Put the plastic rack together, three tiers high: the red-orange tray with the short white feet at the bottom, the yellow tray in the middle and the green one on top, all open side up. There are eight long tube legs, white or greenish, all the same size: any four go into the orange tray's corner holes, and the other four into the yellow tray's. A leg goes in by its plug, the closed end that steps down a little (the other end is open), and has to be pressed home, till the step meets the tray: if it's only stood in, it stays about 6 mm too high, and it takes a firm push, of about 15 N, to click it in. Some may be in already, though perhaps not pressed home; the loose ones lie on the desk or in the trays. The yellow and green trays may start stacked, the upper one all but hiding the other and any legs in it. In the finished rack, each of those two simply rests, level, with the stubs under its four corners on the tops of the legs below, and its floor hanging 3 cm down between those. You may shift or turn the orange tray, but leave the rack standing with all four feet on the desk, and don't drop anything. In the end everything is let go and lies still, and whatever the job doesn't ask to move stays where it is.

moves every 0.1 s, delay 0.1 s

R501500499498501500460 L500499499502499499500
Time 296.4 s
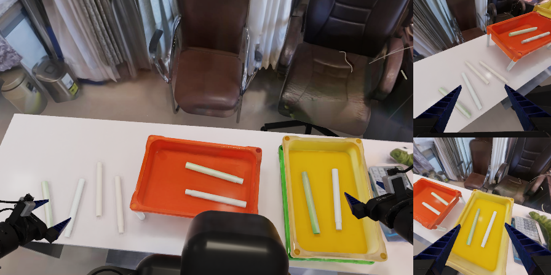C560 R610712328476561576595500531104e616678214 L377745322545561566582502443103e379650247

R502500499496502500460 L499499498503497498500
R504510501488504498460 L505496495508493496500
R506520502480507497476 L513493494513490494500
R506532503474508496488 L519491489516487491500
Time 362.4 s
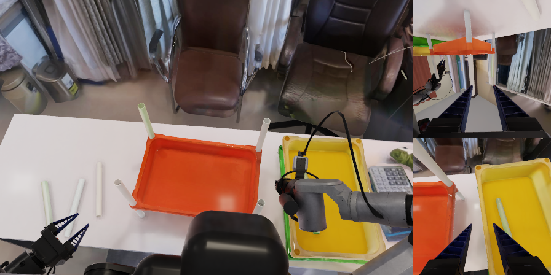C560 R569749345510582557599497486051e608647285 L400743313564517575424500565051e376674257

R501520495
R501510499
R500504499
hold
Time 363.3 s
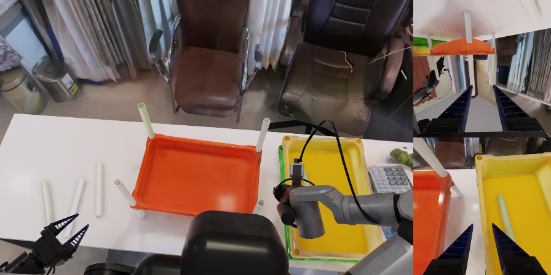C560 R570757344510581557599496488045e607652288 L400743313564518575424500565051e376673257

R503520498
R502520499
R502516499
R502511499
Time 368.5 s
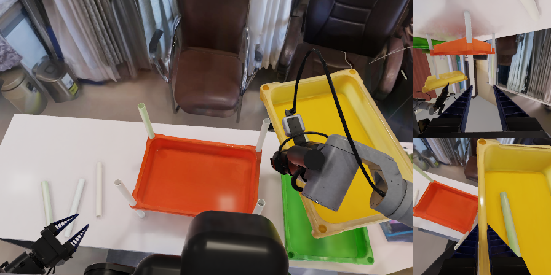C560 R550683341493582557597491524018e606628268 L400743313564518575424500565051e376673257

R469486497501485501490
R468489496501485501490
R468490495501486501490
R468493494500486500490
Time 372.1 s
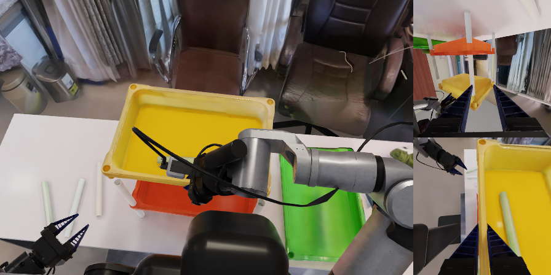C560 R482692324444581516515490598018e582627294 L400743313564518575424500565051e376673257

R505521498
R502521499
R501518498
R501516497
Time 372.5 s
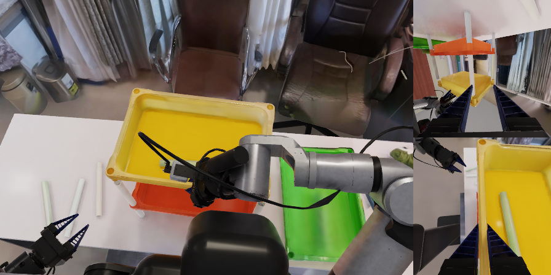C560 R484700324444581516515491598018e583629295 L400743313564518575424500565051e376673257

R501512498
R501510498
R500506499
R500504499
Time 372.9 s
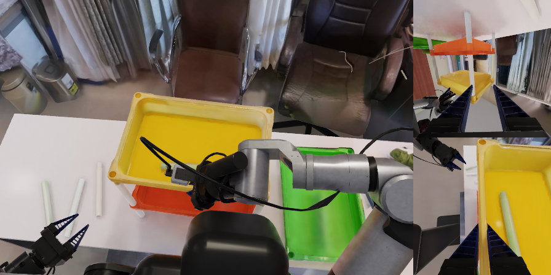C560 R484703323444581516515491599018e582630296 L400743313564518575424500565051e376673257

R501502499
R501502499
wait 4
R500500500500500500514
R499500500500500500513
R500500500500500500524
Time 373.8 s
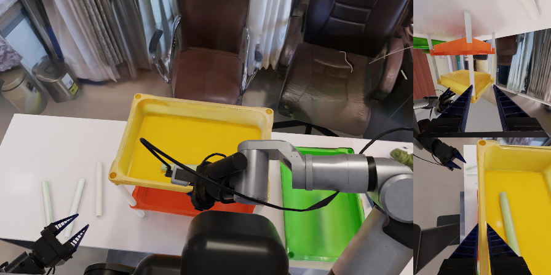C560 R484704323444581516515491599024e582630296 L400743313564518575424500565051e376673257

R500500500500500500515
R500500500500500500508
hold
hold
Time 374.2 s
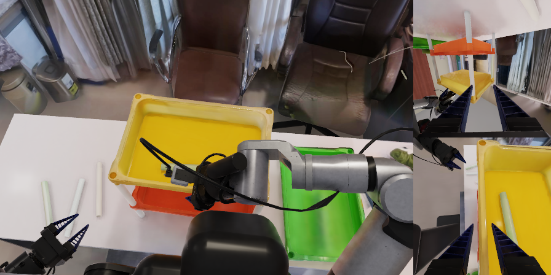C560 R484704323444581516515491599044e582629296 L400743313564518575424500565051e376673257

hold
R500494500
R500489499
R500482499
R500478499
R499471499
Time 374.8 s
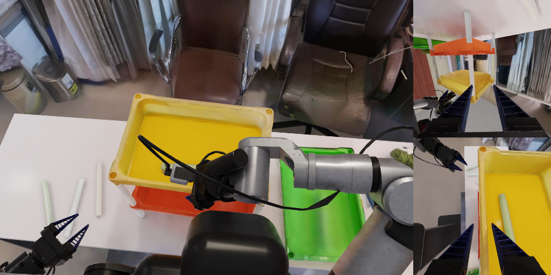C560 R484699323444581515514491599044e583628295 L400743313564518575424500565051e376673257

R499467498
R500475505499500501500
R502486511498500502500
R504492528494499505500
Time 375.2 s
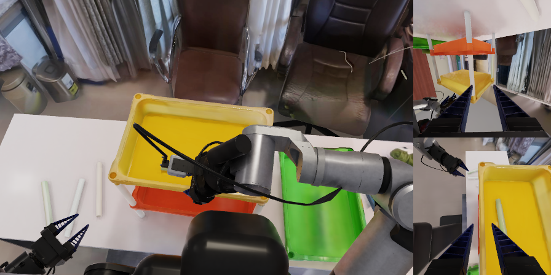C560 R484688323443581515514492599044e583627294 L400743313564518575424500565051e376673257

R505491541491497508500
R505504554486498510500e494531523
R503516558484497512500e483537528
R504534538489500508500
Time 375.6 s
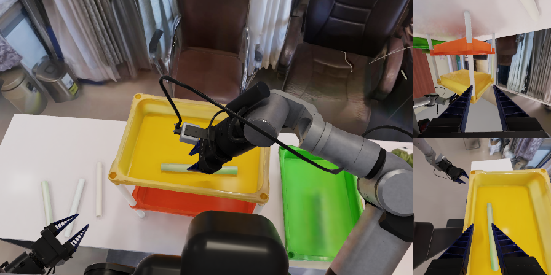C560 R485687340433574499507507600044e583636300 L400743313564518575424500565051e376673257

R503543514494502504500
R500534497497499501500
R500524496
R500510497
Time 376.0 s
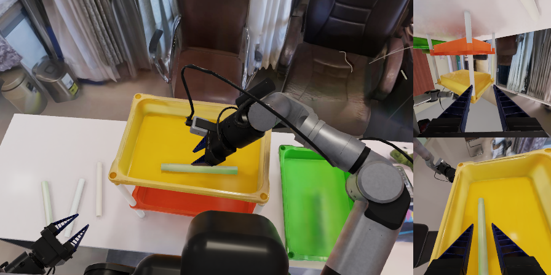C560 R486700347428569494507516599044e582647306 L400743313564518575424500565051e376673257

R501505498
hold
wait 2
R502508498
R504514496
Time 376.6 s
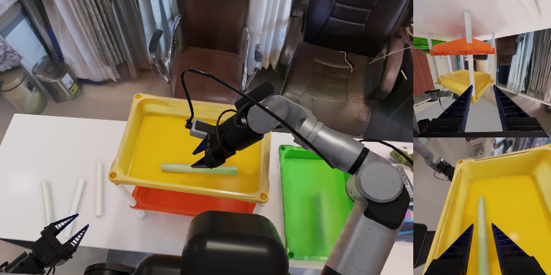C560 R486703346428569494506516599044e582648306 L400743313564518575424500565051e376673257

R504519495
R502520496
R501518496
R501514497
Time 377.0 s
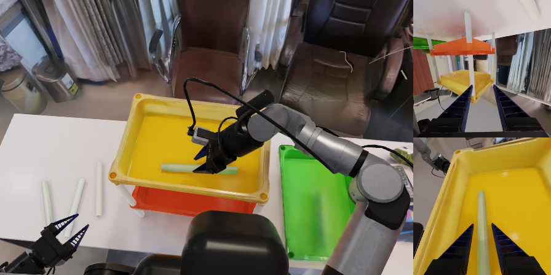C560 R487710344428569494506516599044e584650306 L400743313564518575424500565051e376673257

R501507498500500500460
R501503499500500500460
R500501500500500500471
R500502500500500500480
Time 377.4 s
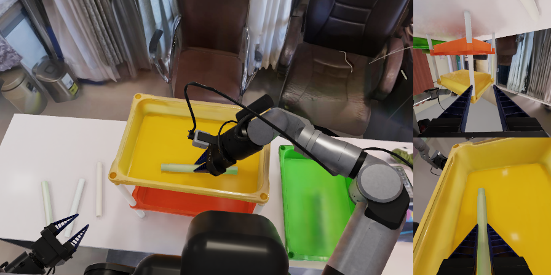C560 R487712344428569494506516599021e585651306 L400743313564518575424500565051e376673257

R500502500500500500480
R500502500500500499480
R501496500
R501490501
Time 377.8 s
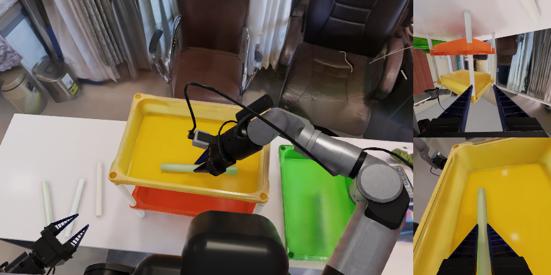C560 R487712344428570494506516599021e584651306 L400743313564518575424500565051e376673257

R500480504
R499473505
R499477504
R499483503
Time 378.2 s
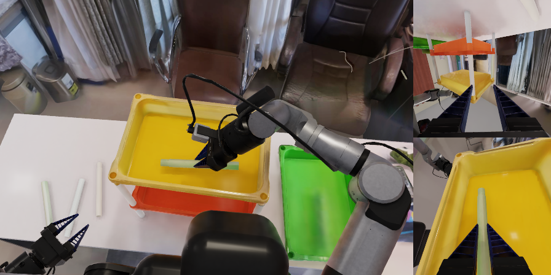C560 R488705345429570493506516599021e583648306 L400743313564518575424500565051e376673257

R499491502
R498495501
R499498499
R499498499
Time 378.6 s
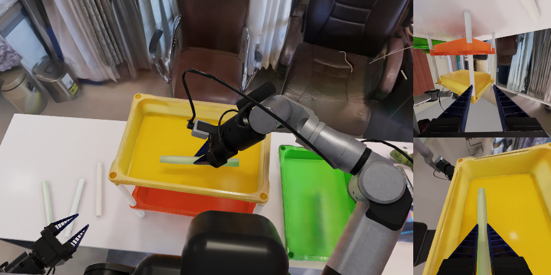C560 R488702346429570494507515599021e583647305 L400743313564518575424500565051e376673257

R499498499
R499498499
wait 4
R498494502
R496489505
R500479515496507500490
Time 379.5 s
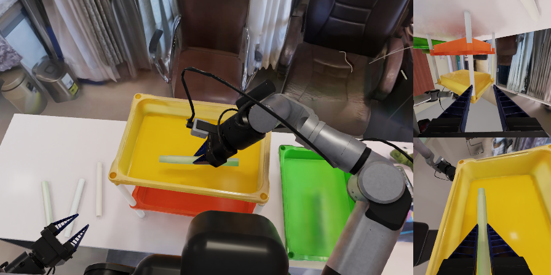C560 R487700346429570493506516599021e582646305 L400743313564518575424500565051e376673257

R506473522493514498490
R516470529490521498490
R522471530486525498490
R528474531485527499490
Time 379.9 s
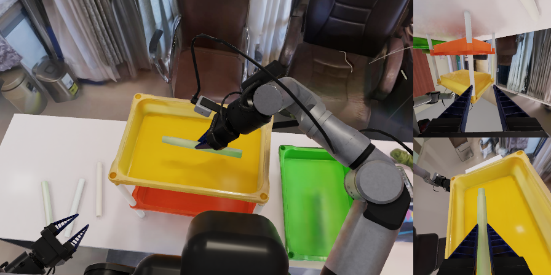C560 R491689354429571500529529591021e579642305 L400743313564518575424500565051e376673257

R527476529485527501490
R529479527485527502490
R529481526484526502490
R528483523484525503490
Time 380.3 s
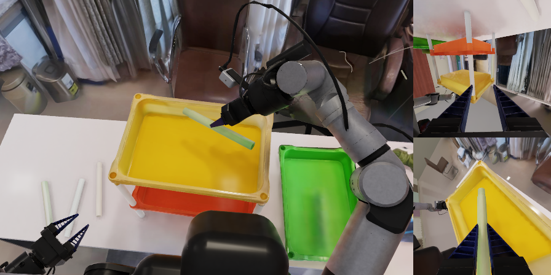C560 R503680365430571511560549563021e579638303 L400743313564518575424500565051e376673257

R527484522484526504490
R527485520483525505490
R526487519483525505490
R525489517482525505490
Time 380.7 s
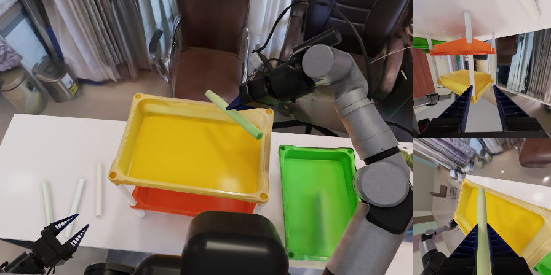C560 R514673372430569519572566523021e579637303 L400743313564518575424500565051e376673257

R524489515482524506490
R522491514482524506490
R521493512482523506490
R520494511482523507490
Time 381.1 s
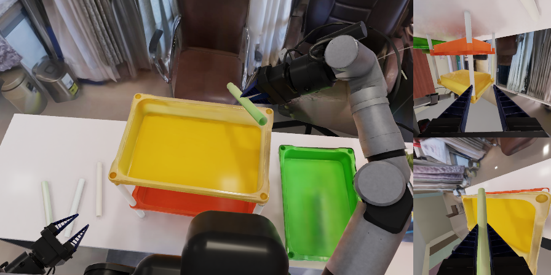C560 R524668377431568525565573477021e579637303 L400743313564518575424500565051e376673257

R520494511482524507490
R520496510482523507490
R519497509482523507490
R518498507481523507490
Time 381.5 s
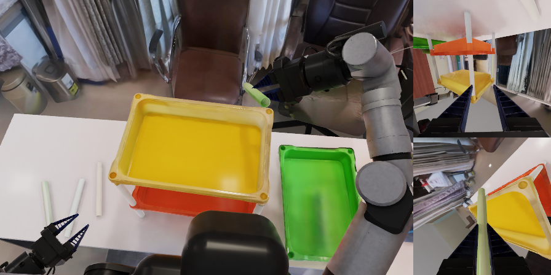C560 R531666381432568529541567439021e580638302 L400743313564518575424500565051e376673257

R517499506481523507490
R515499505481522508490
R514501504482522508490
R513503504482523507490
